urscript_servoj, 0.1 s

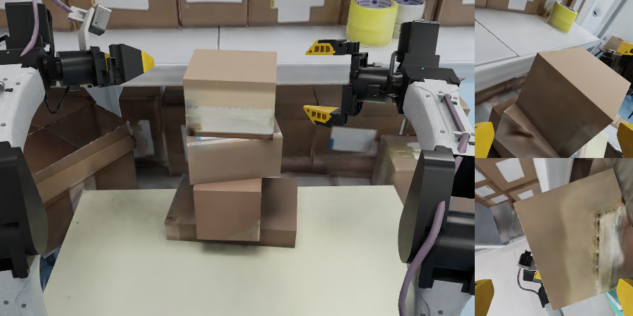R joints -9 104 103 -28 -70 80, 465 -141 385, 44 89 -16, -33 -1 -94, 90. L joints 11 105 111 -32 69 -2, 471 166 410, 51 -85 -16, -73 -52 44, 90. Camera -248 -24 740, 80 2 -60, 2 -100 0
servoj([-0.1490, 1.8193, 1.8058, -0.4853, -1.2137, 1.3928]) # right
rq_move(12) # right
servoj([0.1974, 1.8336, 1.9289, -0.5500, 1.1996, -0.0315]) # left
rq_move(12) # left

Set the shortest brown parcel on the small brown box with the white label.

servoj([-0.1490, 1.8278, 1.8120, -0.4795, -1.2108, 1.3938]) # right
rq_move(11) # right
servoj([0.1962, 1.8272, 1.9188, -0.5420, 1.1994, -0.0460]) # left
rq_move(11) # left
